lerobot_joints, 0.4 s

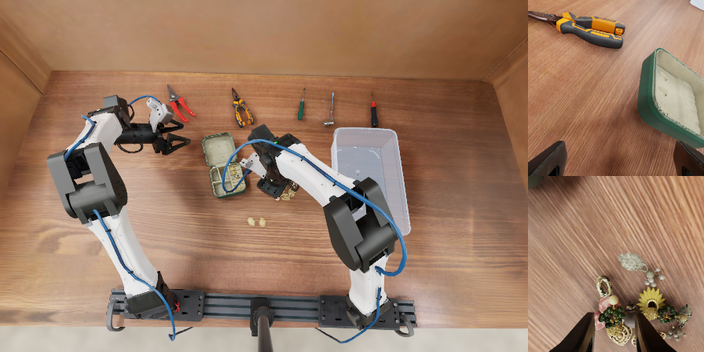R joints 35 118 86 -56 0 -24, 323 -27 40, 2 2 -100, 85 -53 1, 26. L joints 18 134 100 -52 60 71, 472 255 74, 31 -82 -49, -86 -46 23, 68. Camera 31 -4 857, 37 1 -93, 3 -100 0
{"right_j1.pos": 34.9, "right_j2.pos": 118.1, "right_j3.pos": 86.1, "right_j4.pos": -55.7, "right_j5.pos": 0.3, "right_j6.pos": -23.7, "right_grip.pos": 27, "left_j1.pos": 18.3, "left_j2.pos": 134.3, "left_j3.pos": 99.7, "left_j4.pos": -52.0, "left_j5.pos": 60.1, "left_j6.pos": 70.8, "left_grip.pos": 71}

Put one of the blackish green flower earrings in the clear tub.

{"right_j1.pos": 35.0, "right_j2.pos": 119.8, "right_j3.pos": 86.2, "right_j4.pos": -55.5, "right_j5.pos": 0.5, "right_j6.pos": -23.6, "right_grip.pos": 27, "left_j1.pos": 18.3, "left_j2.pos": 130.9, "left_j3.pos": 98.8, "left_j4.pos": -52.2, "left_j5.pos": 60.1, "left_j6.pos": 70.6, "left_grip.pos": 72}
